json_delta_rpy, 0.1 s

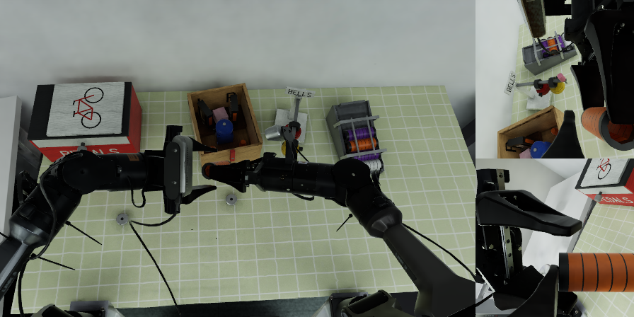R 256 -21 292, 24 92 -30, 41 -37 -83, 84. L 247 9 323, 23 -81 -54, -88 6 -47, 59. Camera -1 -7 909, 41 -6 -91, -5 -100 4

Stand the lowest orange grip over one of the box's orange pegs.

{"right": {"grip": 0.73}, "left": {"grip": 0.56}}
